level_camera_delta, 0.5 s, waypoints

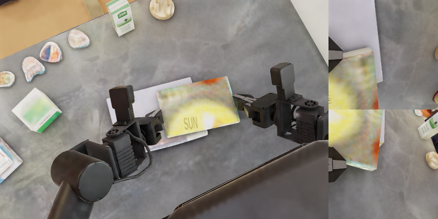R 198 870 187, -57 72 40, 80 36 48, 0. L -16 866 145, 37 78 51, 91 -42 -2, 0. Camera 919, 0 98 18, 100 0 0

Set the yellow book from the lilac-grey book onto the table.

R484484494499498505500 L524484498501504493500
